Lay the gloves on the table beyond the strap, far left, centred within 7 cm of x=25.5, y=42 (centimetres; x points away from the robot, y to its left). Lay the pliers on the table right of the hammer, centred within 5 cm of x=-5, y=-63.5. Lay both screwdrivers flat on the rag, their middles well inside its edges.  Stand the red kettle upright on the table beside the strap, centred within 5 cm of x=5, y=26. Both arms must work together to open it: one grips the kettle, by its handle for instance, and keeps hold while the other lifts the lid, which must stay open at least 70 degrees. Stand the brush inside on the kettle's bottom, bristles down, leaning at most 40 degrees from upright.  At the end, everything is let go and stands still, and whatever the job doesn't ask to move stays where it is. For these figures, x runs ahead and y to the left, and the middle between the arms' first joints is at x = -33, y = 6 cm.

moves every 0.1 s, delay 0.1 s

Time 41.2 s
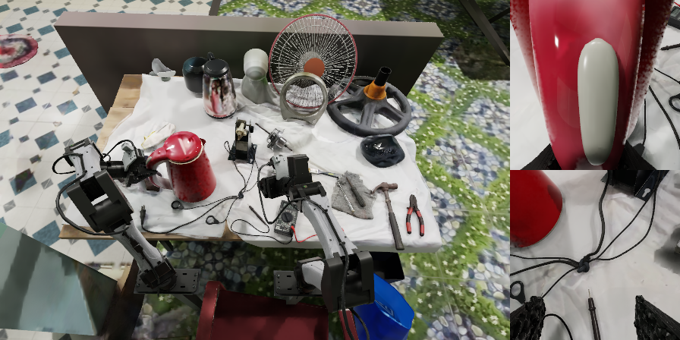C557 R511705370446567551583533545059 L420701380579549536541500409028

R421444525527509527500
R431448526524509525500
R442450524521509524500
R466453521517509520500
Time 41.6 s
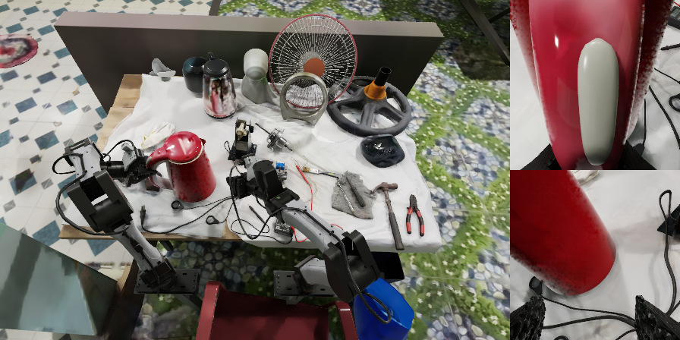C557 R485700373436548560577537552059 L420701379579549536541500409028

R483456516514508516500
R494461512510506513500
R496468507508504510500
R496473504506503508500
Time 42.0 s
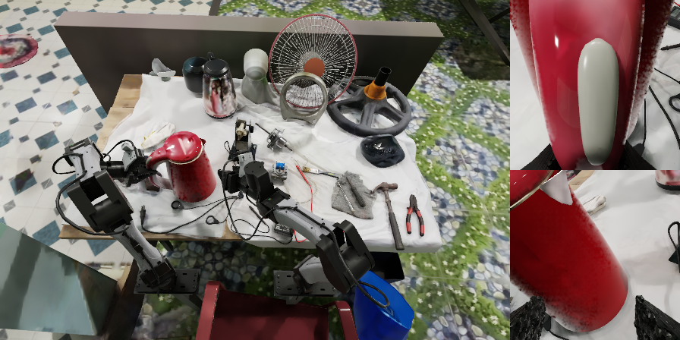C557 R480696377436537567576539552059 L420701379579549536541500409028

R496475503506502507500
R496478502505501506500
R497481501504501505500
R498485501503500504500
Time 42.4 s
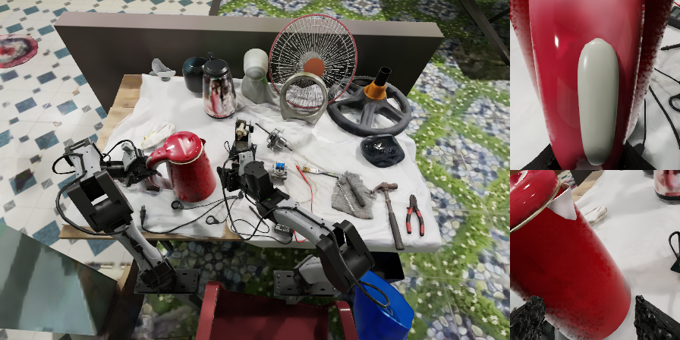C557 R480693378436532570576540551059 L420701379579549536541500409028

R499488500502500503500
R500489500
R500491500
R500493500
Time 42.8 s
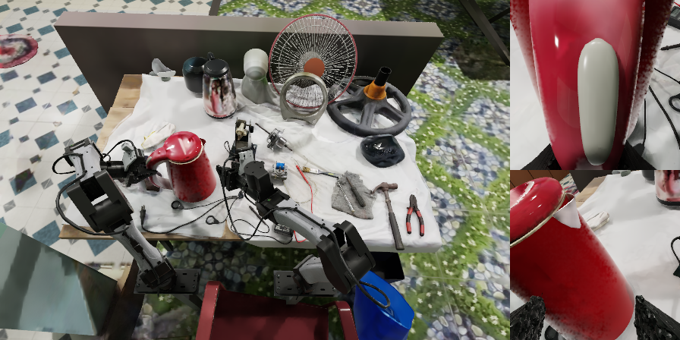C557 R479691378436530571575541551059 L420701379579549536541500409028

R499496500
hold
hold
hold
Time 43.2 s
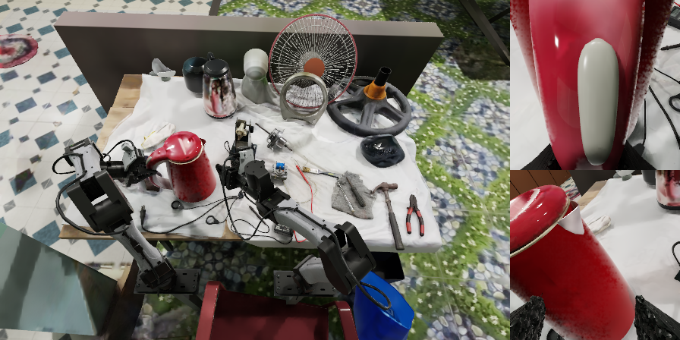C557 R479689378435528571575541552059 L420701379579549536541500409028

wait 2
R497502500494500505500
R494504500487501510500
R489506500478501518494
R485511499471501523494
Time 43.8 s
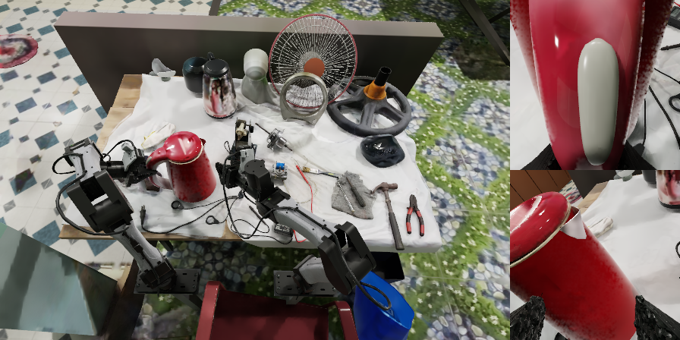C557 R479687379435527571573549549058 L420701379579549536541500409028

R482518499465501527492
R480522499461501529495
R479519500461501531493
R478514500461501532495
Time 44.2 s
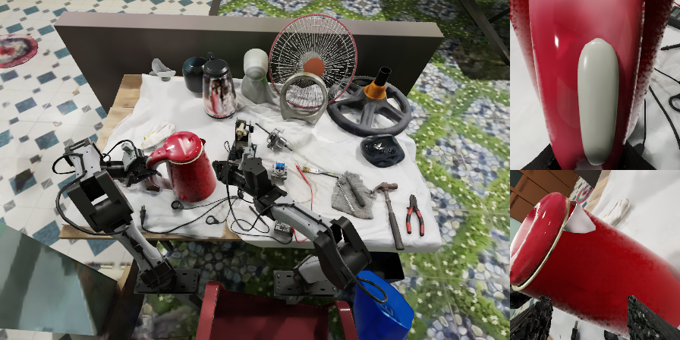C557 R474690378429528564556578528049 L420701379579549536541500409028

R477510502465501530495
R475508504469501527500
R472507508477501520500
R469506510484500514500
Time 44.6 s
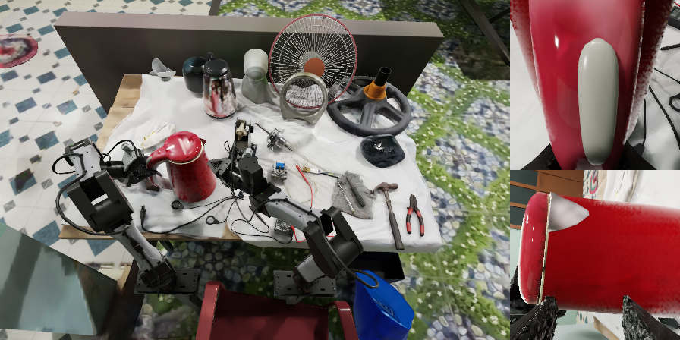C557 R468692379423526558531595499044 L420701379579549536541500409028

R466506511490499508500
R465507511494499504500
R470510512496500501500
R475513512
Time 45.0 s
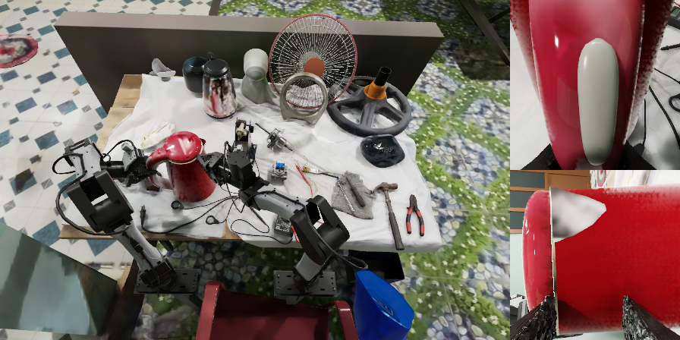C557 R459690383420522556521597491044 L420701380579549536542499409028

R481511508 L503500499
R485509505 L506500499501504501490
R487504502498499498500 L509500499502505502490
R487497502 L509500498502506502490
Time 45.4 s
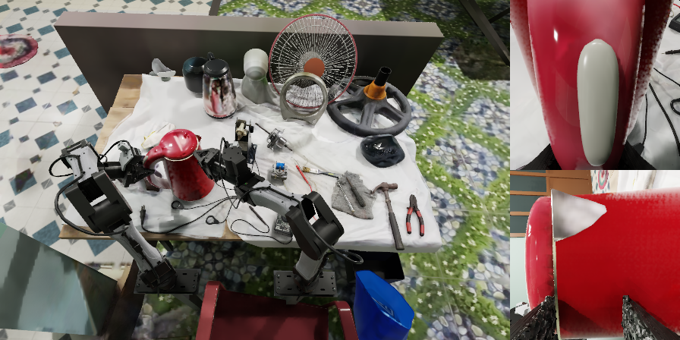C557 R456689385421522557520597490044 L418700380578549539547496412028

R487491502 L509500498502506502490
R487486501 L509500498503507502490
R488483499 L510500498503507503490
R489483498500498498500 L510500498504508503490
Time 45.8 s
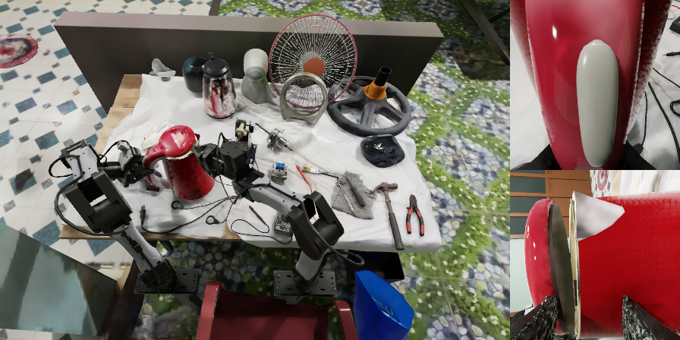C557 R455684387421523557520597489044 L418700380578549540548494412028

R491484496501498496500 L511500498504508503490
R493486496503498495500 L511500498504508503490
R493485496508498492500 L510500498504508503490
R493484496513499489500 L510500498503507503490
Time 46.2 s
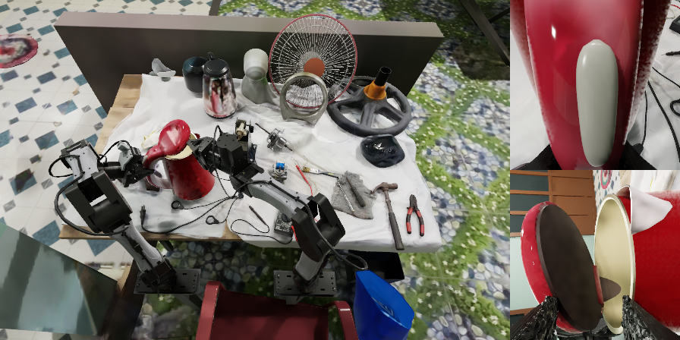C557 R453677387421522557520597490044 L418700380578549539548495412028

R495493498514501485500 L508500498503506502490
R498503500515504482500 L506500499501504501490
R510513502510505484500 L503500499
R520518501505505487500 L502500499
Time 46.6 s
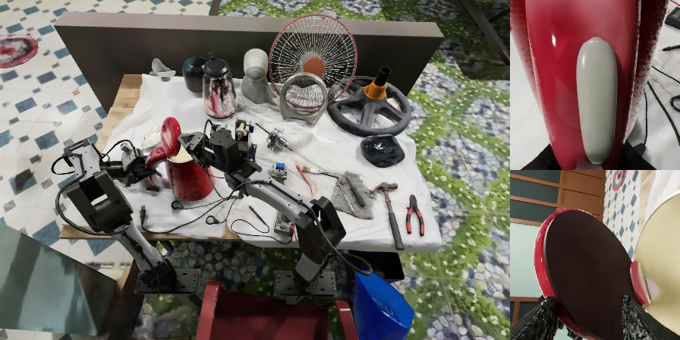C557 R449665383420517557526596507044 L420700380579549537542500409028

R531520497501504490500
R537521491500502491500
R539524493498502494493 L496500499
R536526495497500496493 L496500499
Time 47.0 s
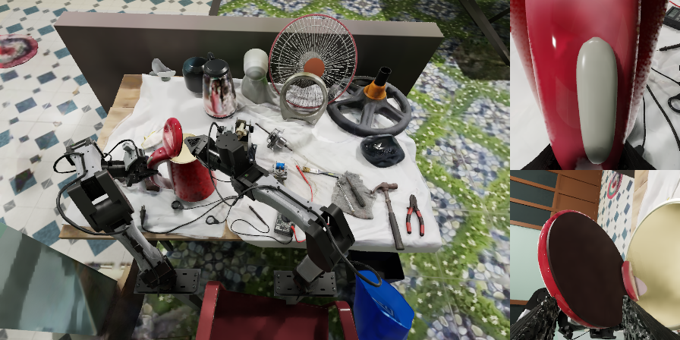C557 R456665381423519560530595510042 L421700380580549535540500408028

R527536498494498500484 L496500499
R519541501491495504487 L497500499
R512542504489494509479 L497500499
R508538506489493513485 L497500499
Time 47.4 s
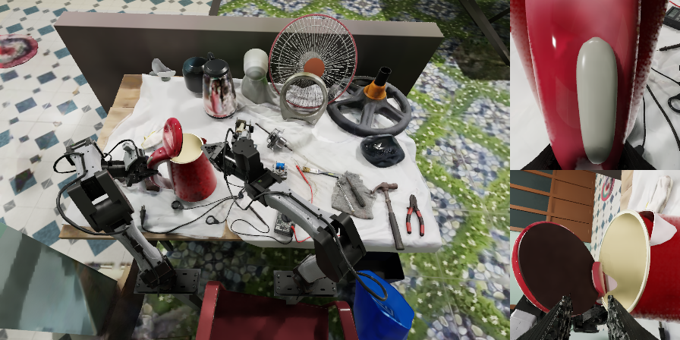C557 R465671380424521561530595505025 L421700380580549535540500408028

R503532506490494513482 L497500499
R500532506490494512489
R498527503493495507500
R498522501495496504500
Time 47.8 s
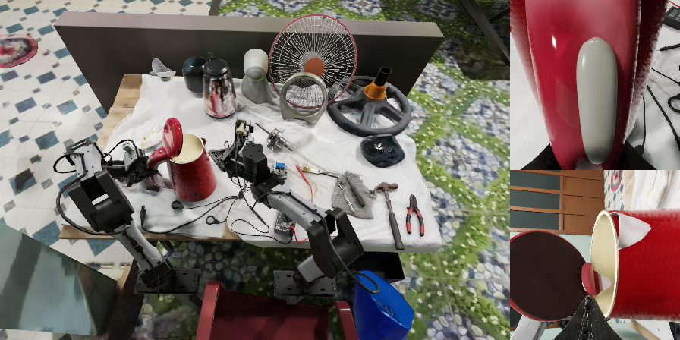C557 R468679383419515557517599497000 L421700380580549535540500408028

R499518500497497501500
R499519501497497500500
R500523501496498498500
R501525502495498498500
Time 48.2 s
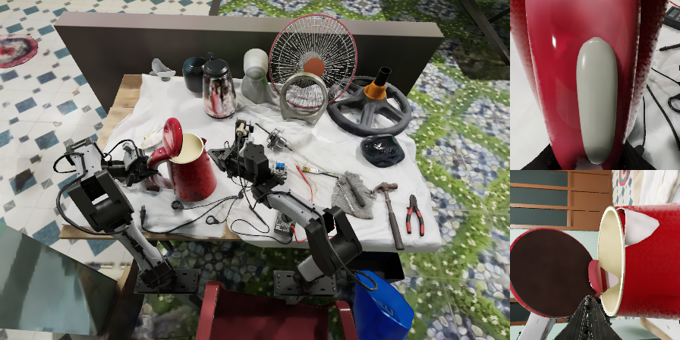C557 R468677383417511555512599498000 L421700380580549535540500408028

R501524501495499497500
R501516500497499498500
R500505499
hold
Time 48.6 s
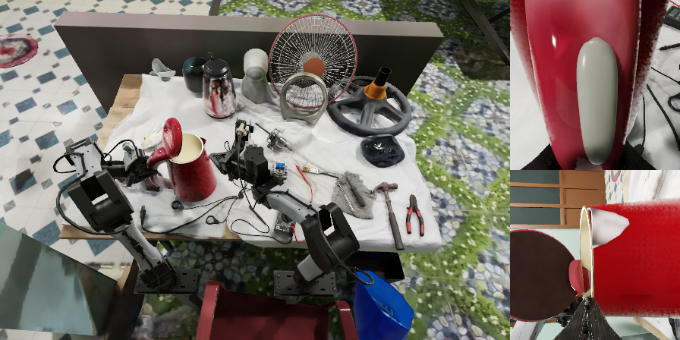C557 R468684383417515553514599494000 L421701380580549535540500408028

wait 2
R495496504503502498500
R490492506505503495500
R483485510509504492500
R477476514513506489500
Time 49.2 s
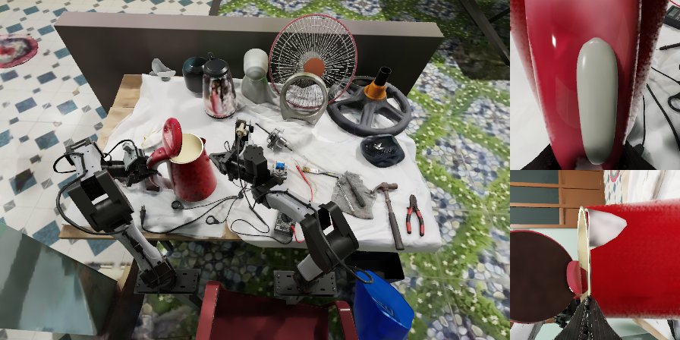C557 R467684384417516554515599495000 L421701380580549535540500408028

R474474515515507486500
R475478516515508484500
R477483517514510481500
R478485517515510479500
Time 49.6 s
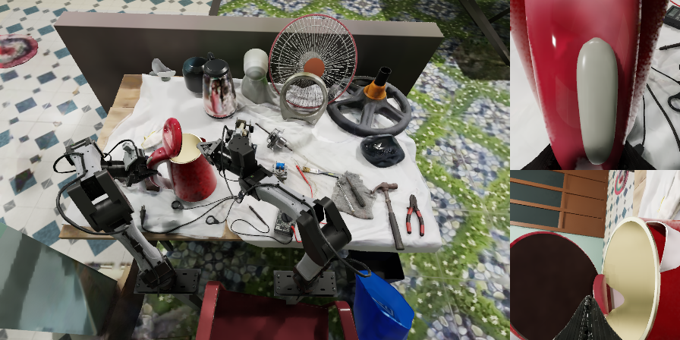C557 R458674388420514558523597508000 L421701380580549535540500408028

R479484514517510476500
R480483512518511474500
R482484508519511471500
R483485504520510469500
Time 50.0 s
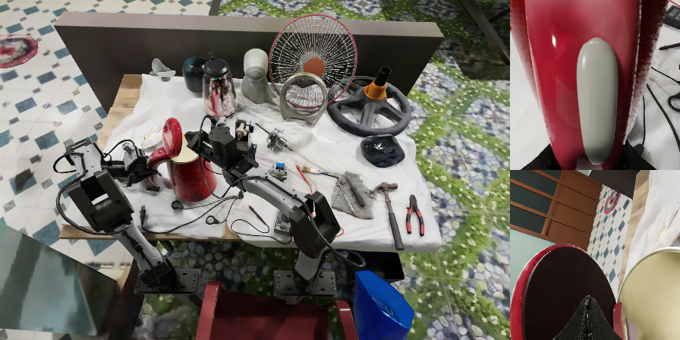C557 R450667391426517565538590520000 L421701380580549535540500408028

R485489501519510467500
R486492498517510467500
R487495496516509467500
R488497494515509467500
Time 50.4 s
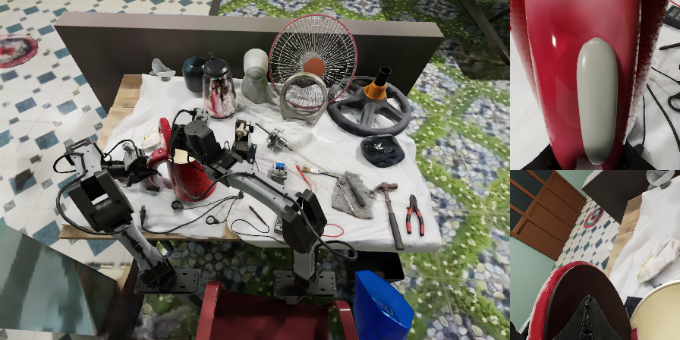C557 R442658392436521574562571533000 L421701380580549535540499409028

R490499493513507470500
R488499489511505474500 L503499500
R490502488507502481500 L505499501
R490504487504499487500 L505499501
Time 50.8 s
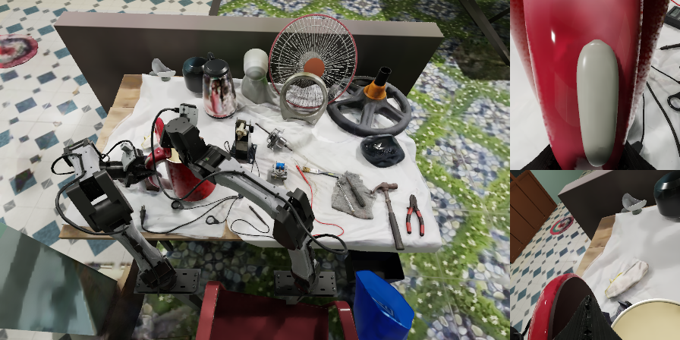C557 R440655393450526583580550533000 L419701379579550536542498409028

R499505486502497491514 L504498501
R507506484500497493507 L504498501
R520507475500496494508 L504499501
R531502466500495496500 L504499501
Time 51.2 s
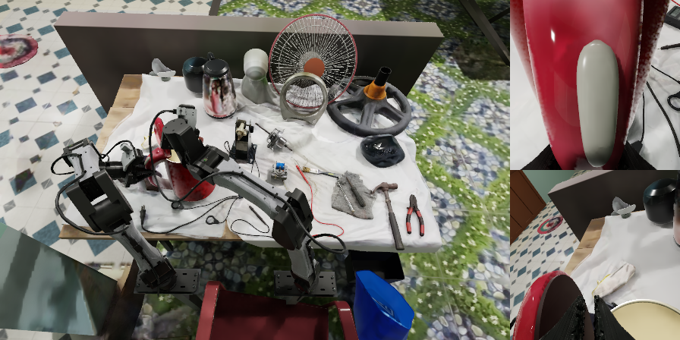C557 R442659392453529584584544532008 L419701379579550536542498409028

R545489460501499500510 L503499501
R552473458502502505507
R560478467498509508506
R566493478492515509500
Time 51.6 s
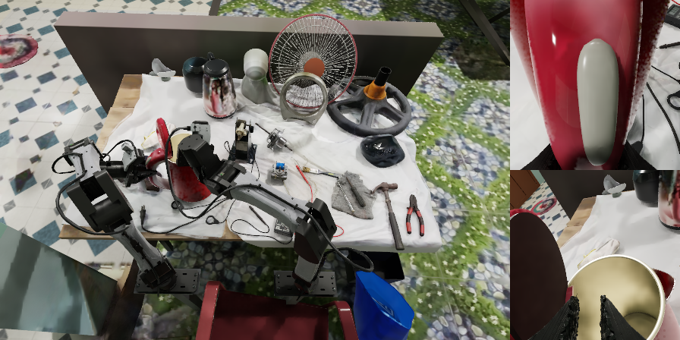C557 R452665382452535581585540533017 L420701379579550535541499409028

R576514496484524509500
R583533507477530508500
R591542515472534507500
R593545513470535508500
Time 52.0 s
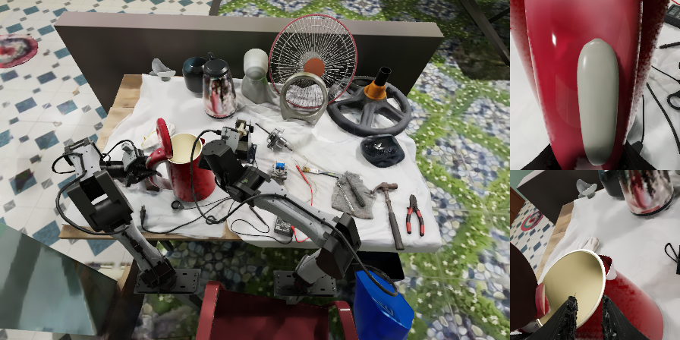C557 R470665378461538584583553515019 L420701379579550535541499409028

R592546508470534508500
R589546503469533509500
R585548502468532510500
R581549502468531510500
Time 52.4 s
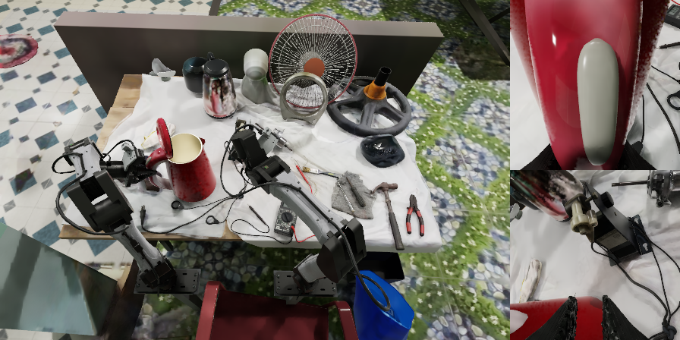C557 R503680388489561579572560464019 L420701379579550535541499409028

R575553504468530510508
R569556508467529510508
R564555511467528511511
R561551512468528511507
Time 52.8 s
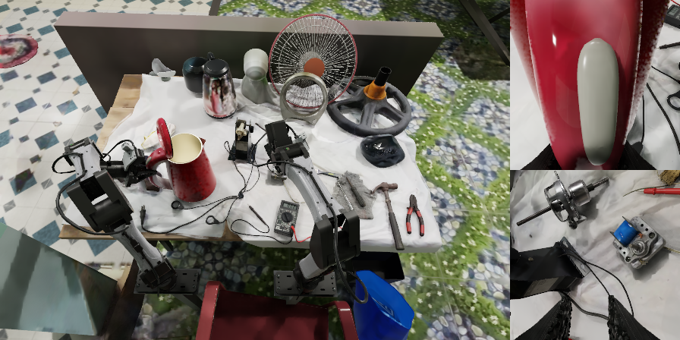C557 R530697394505581559545551426028 L420701379579550535541499409028

R560549512469528512510
R559549510468528512507
R557548507468528511509
R554546504467527511506
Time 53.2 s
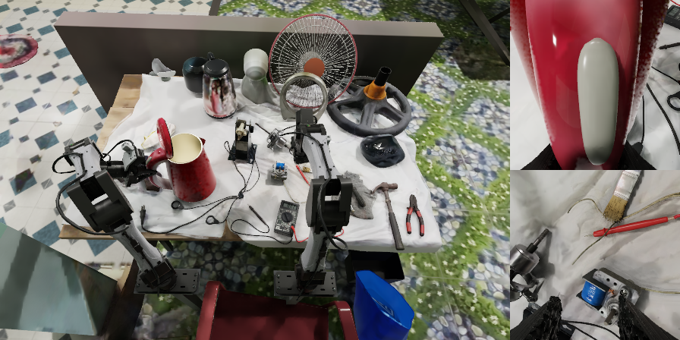C557 R553714404508594534511533406040 L420701379579550535541499409028

R544540497469523510507
R535533490471520509500
R516519478477513506500
R501507472482507504500
